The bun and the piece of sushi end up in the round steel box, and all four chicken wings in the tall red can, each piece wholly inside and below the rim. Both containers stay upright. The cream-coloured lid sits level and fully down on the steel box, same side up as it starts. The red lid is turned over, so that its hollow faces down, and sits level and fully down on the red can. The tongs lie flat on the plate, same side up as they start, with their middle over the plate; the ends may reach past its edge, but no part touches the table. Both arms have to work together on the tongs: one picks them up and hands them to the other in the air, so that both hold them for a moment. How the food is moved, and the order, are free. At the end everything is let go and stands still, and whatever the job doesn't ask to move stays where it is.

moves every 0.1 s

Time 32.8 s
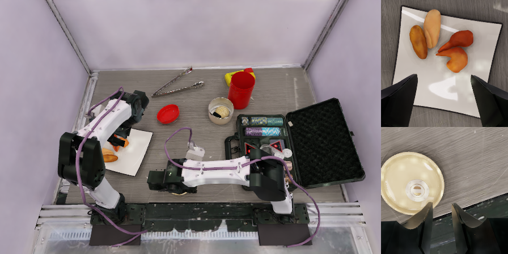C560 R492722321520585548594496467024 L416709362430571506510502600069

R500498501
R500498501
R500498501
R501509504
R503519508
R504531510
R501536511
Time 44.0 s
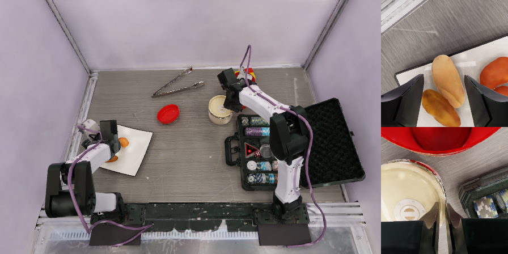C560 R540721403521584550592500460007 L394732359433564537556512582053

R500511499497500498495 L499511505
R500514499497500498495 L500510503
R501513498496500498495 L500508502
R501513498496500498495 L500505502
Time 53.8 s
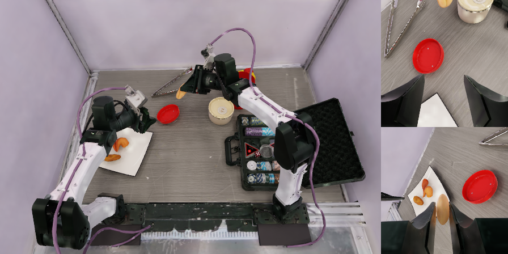C560 R488680401421537549560564548016 L457689374565538566570505429051

R604510525513523467490 L463548499459451494519
R608515519510523465490 L461549495461448495519
R611516509507522464490 L457547490464444497514
R613514501505521463490 L454546486467442499500
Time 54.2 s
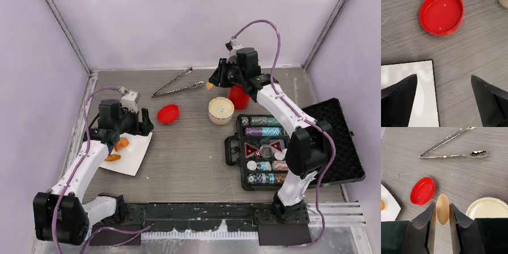C560 R517680410448548570585538537016 L448702373535562570593481470070

R607510493503518464490 L449543482472439502500
R600508486501516466490 L446540478475437505500
R580509482498512471490 L441534473481435509500
R564511480496509476490 L438530470485434512500
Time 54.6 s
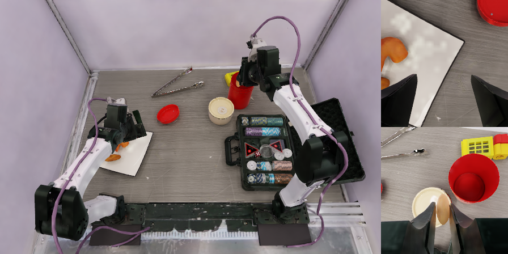C560 R543679411474555579597512523016 L435713368496579562595483527070

R545512481495505482490 L437521469492438516500
R534512482495503486490 L438515469497442519500
R524510483496502490490 L447507473500454519500
R518508484496501493490 L454503476502463518500
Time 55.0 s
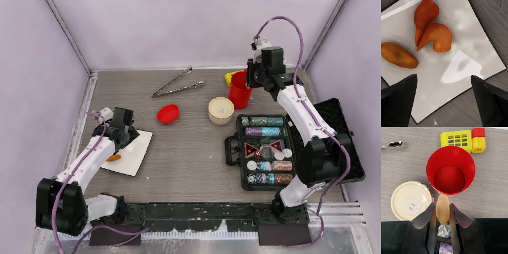C560 R550681410483559579598502519016 L422717362460578548572495569070

R514506485497500495490 L464500481502474516500
R512506486497500496490 L471499484501481514500
R512505487497500496490 L479500487499488511500
R512505487497500497490 L483501488498492509500
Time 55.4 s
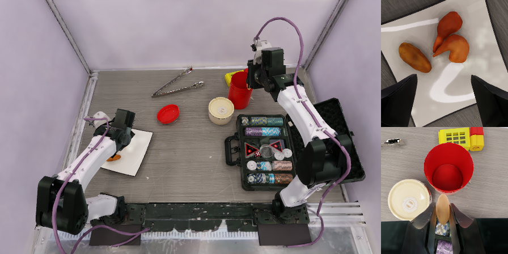C560 R551682409484560579598501520016 L416717360447574542560497580070

R510504488498500497490 L487501490498495508500
R507503492 L488501490497496507500
R502502496 L489501490497497507500
R499502500 L489501490497497507500
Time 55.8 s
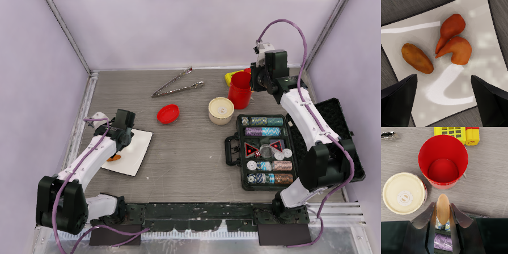C560 R553682406485561578598499520016 L415717359445573541558498581070

R499502501 L490501492497498506500
R499502502 L493501494498498504500
R499502502 L496500497
R499502502 L498500499
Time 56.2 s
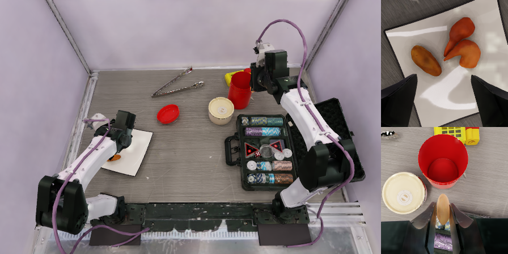C560 R553682406485561578598499520016 L413717357441571539556502583070

R499502502
R499502502
R499502502
R499501502
R499502501
R499502501
R499501501
R499501501
R499501501
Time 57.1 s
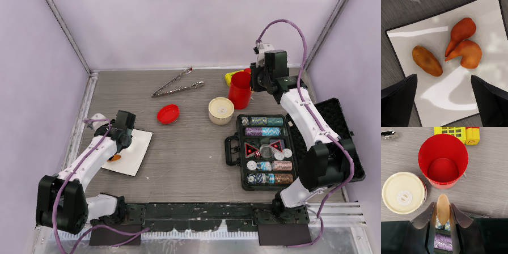C560 R553682406485561578598499520016 L413717357441571538556503583070

hold
hold
hold
hold
R498500507499500500490 L499502505501501500487
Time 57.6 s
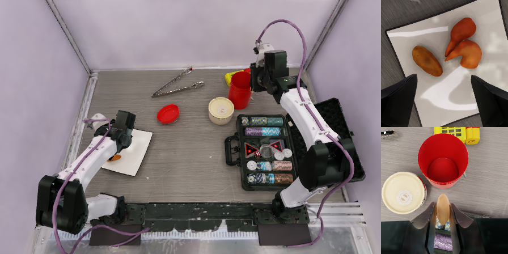C560 R553683406485562577598499520016 L413717357441571538556503583069

R497501513498500500490 L496504510501502501487
R495501526495500499490 L492509520502503502490
R493497536494500499490 L486512527502505504500
R493494540493500499490 L481515537503506505500
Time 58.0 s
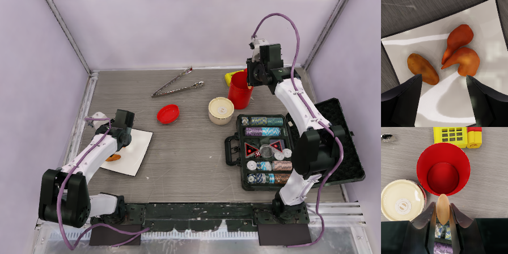C560 R551685415486565575598499520016 L410720361439569539557504582058

R493497537491500498490 L480515545505508506500
R495507531489500498490 L483515545506508505500
R495514527488500498490 L486515541507509504500
R497528519489500498490 L492516530507507503500
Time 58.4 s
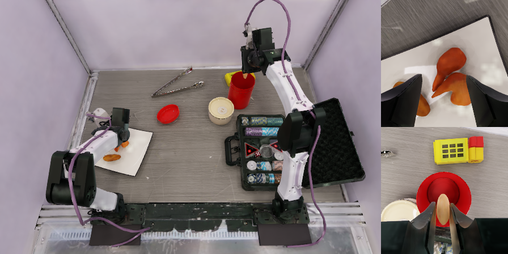C560 R549688430487570571598499520016 L405728370438566542560506579058

R498536514490501498490 L495518522506506502500
R499543508492501499490 L498516516505504501500
R499541509495501499490 L499513512505503500500
R499539511 L499508511505502500500
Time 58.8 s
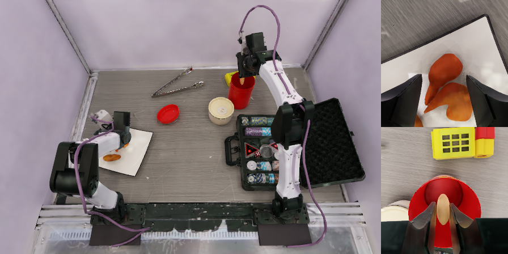C560 R548702433488576564598499520016 L405734373439565545563505578058

R499541513499501500490 L499506509504502500500
R499537511 L498505508503501500500
R500531510 L498505506
R501521506 L498503505
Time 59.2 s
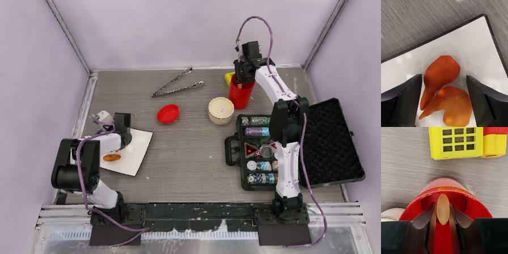C560 R548714435488578562598499520016 L405736374439564546563504578058

R501512505 L498501504
R501505504 L498499504
R502503502 L498498503
R502501501 L498499503
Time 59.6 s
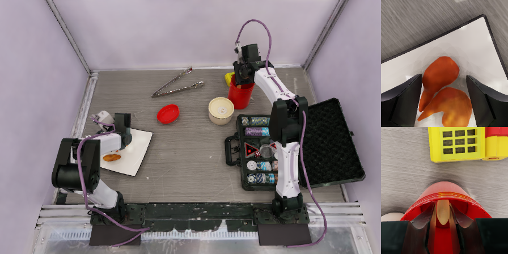C560 R547716436488577563598499520016 L405736375439564547563503578058

R502501500 L498499502
R502501499 L499499502
R502501499
R502501499
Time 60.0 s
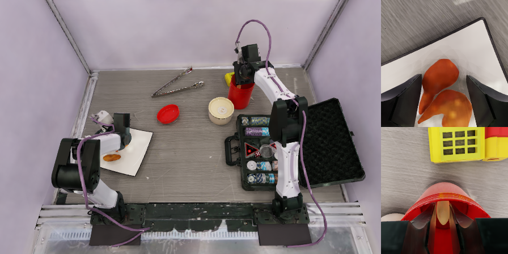C560 R547716436488576564598499520016 L404736375439564548563503577058

R502500499
R502500499
R502500499
R502500499
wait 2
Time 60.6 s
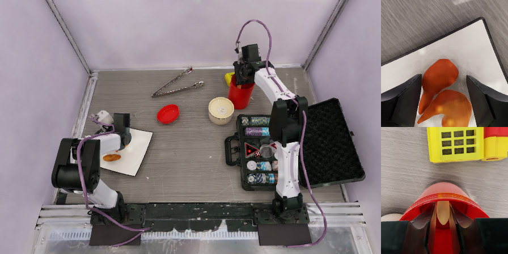C560 R548716436488576564598499520016 L404736375439564548564503577058

hold
hold
R500500499500500500514 L500500500500500500460
R500500499500500500514 L500500500500500500460
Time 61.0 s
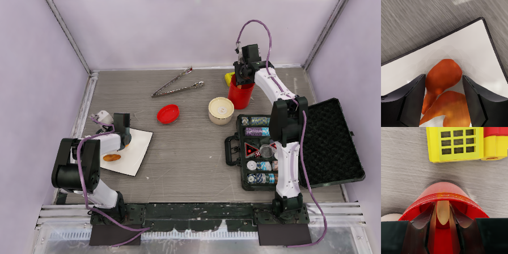C560 R548717436488577563598499519022 L404736375439564548564503577046

R499490499500499500513 L500494500500500500460
R499479500 L500489500500500500460
R500461497 L502474501500501500460
R500443496 L504460502501503499460
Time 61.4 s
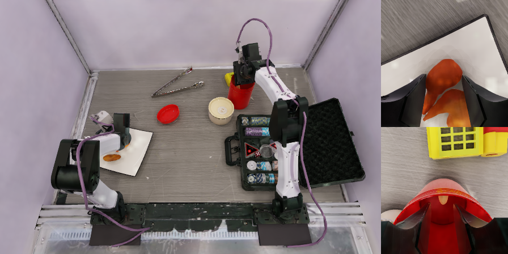C560 R548714435489578562598499519029 L404735374440565547564504577046

R502427484504500501500 L513446510503509497490
R505420471505500501500 L521439515504514496490
R499423461504499503500 L536447519503524494490
R492421462507498506500 L548458520502533493490
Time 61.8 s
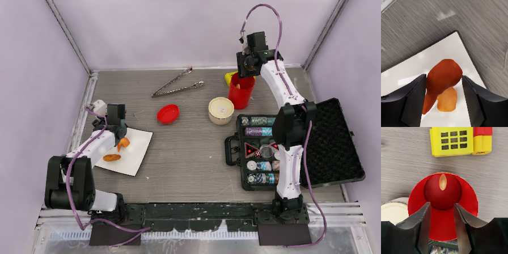C560 R549695430488575565598499519029 L409719379448564557572497569046

R467440468506495514500 L560466519503541493490
R444463474504492521500 L567467520506545494490
R418486475499488529500 L570462520510547495490
R400496477498484535500 L571455521515548496490
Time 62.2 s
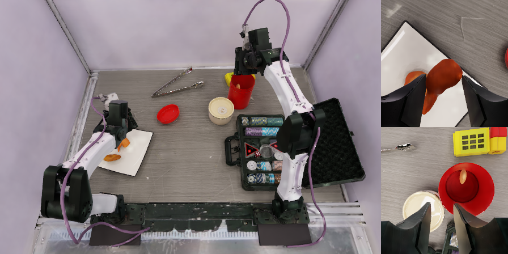C560 R538687422475571566597514521029 L426714382478566572593491536046

R394491473498482538519 L571449518519549497490
R395479469499482540519 L571444515522549497490
R399466460499481541515 L570441509524548499490
R402457454498479542500 L569440504526548500490
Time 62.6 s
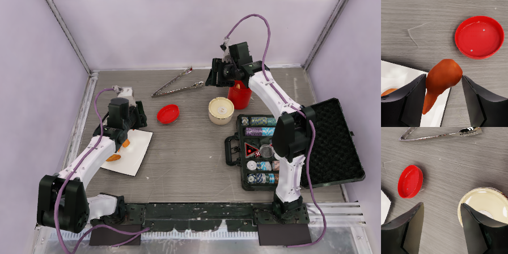C560 R511692413446564554584546529048 L443704384513556582599487494046

R408455443495477541500 L565441498527545500490
R413456437493475540500 L561441494527543500490
R426460433491475535500 L551447492525536500490
R437461433491476531500 L544453491523531500490
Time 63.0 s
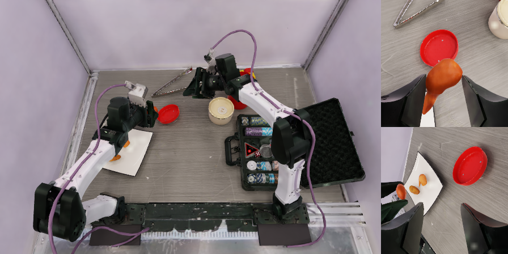C560 R488689397420549535559573534048 L458693382542541581590492457046

R453461444494479525500 L534460492519524500490
R466461453496482521500 L528465493517520500490
R477463465500486517500 L522470494514515499490
R484468472501488513500 L519472495513512499490
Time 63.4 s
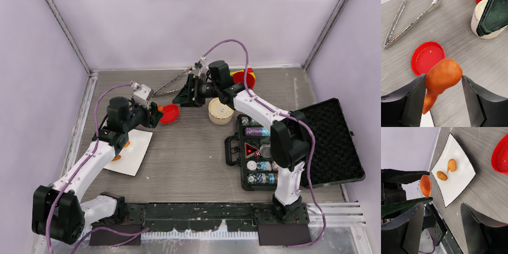C560 R479686386410538522543584532048 L463689380553535577583497444046

R488472478503491510500 L515475496511509498490
R491474483504492508500 L513477497509507498490
R492477485504493506500 L511480498508506498490
R493478486504494505500 L510482498507505498490
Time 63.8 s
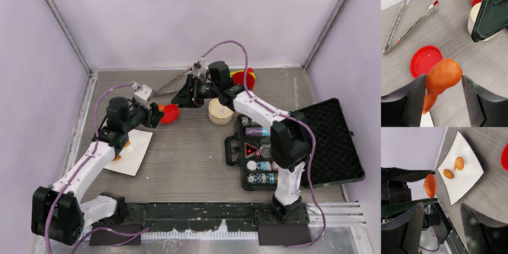C560 R478684385408535520539586532048 L464687380556533576581499441046

R494479486504494505500 L510482498507505498490
R494479486505494505500 L509482498507505498490
R494480488505494504500 L508483499506504498490
R496486491504496503500 L505487500504503498490
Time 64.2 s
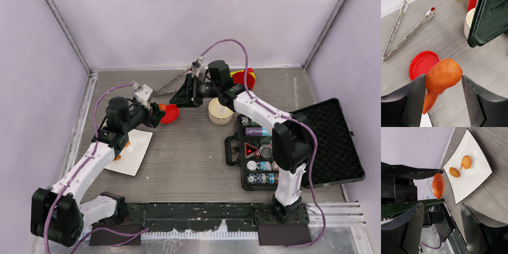C560 R477679382406531517535586536048 L466685379559529576579501438046

R498494496 L503491501503502499490
L501495501
R501503503 L500496501
R501503503 L500497501
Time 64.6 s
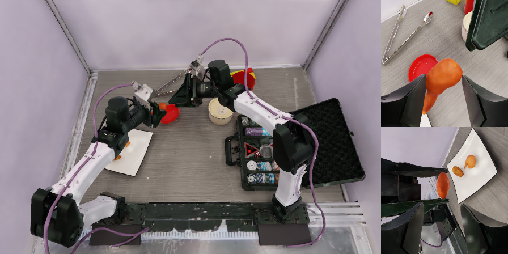C560 R476678381406529516533587538048 L467683379560527575578501437046

R501503502 L499498501
R501503502 L499498501
R501503502 L499498501
R501503502
R501502502
R501503502
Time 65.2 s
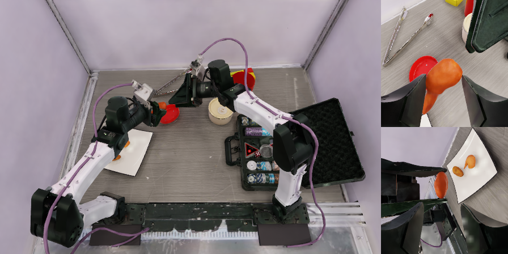C560 R476678381406529516533586538048 L467683380560526575578502437046

R500503502
R500502502
R492505501
R484508501
R475511501
R467514501500500499500
R468513503
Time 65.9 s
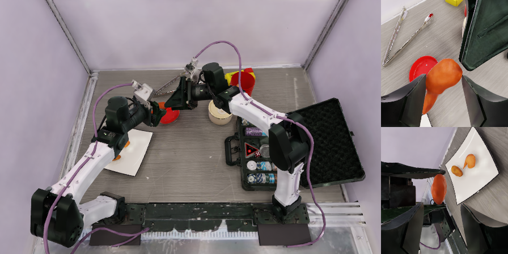C560 R471682379406531514534586539048 L467683380560527575578502437046

R473507505
R480502505
R482500504
R486499503
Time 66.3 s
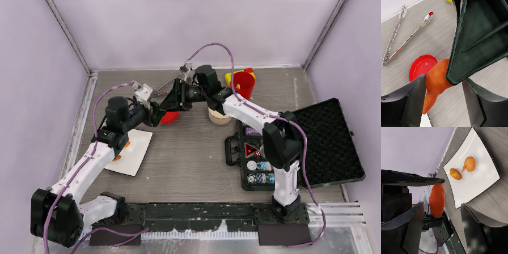C560 R466684380406531515535585540048 L467683379560527575578502437046

R489499503
R491499504
R492499503
R492499503
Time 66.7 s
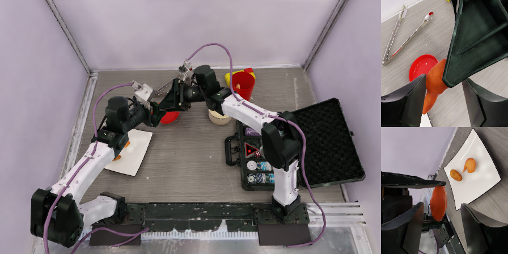C560 R465684380406531515535585540048 L467683379560527575578501437046

R493500503
R495499503499501501460
R498498503500501501460
R500498502500501500463
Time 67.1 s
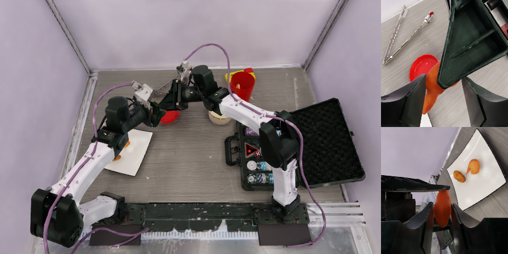C560 R463683380406530515533586539022 L467683379560527575578502437046

R502502503500501499479
R502502502500501499479 L501499501500500499514
R502502502500501499479 L501499501500500499514
R511498506501502499490 L496495495500500500514
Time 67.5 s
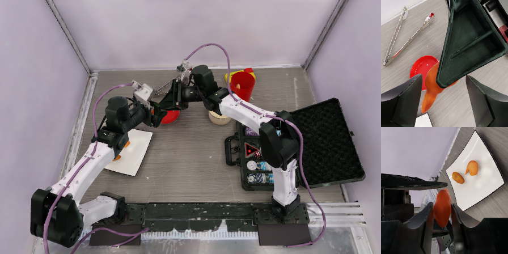C560 R463683380406530516534586538022 L467682380560526576578502437057

R520494508502502499490 L490491489
R538494521507507494490 L473495483496497503500
R556494535513514489490 L458501480493495506500
R575492545519519483490 L440527485488491511500
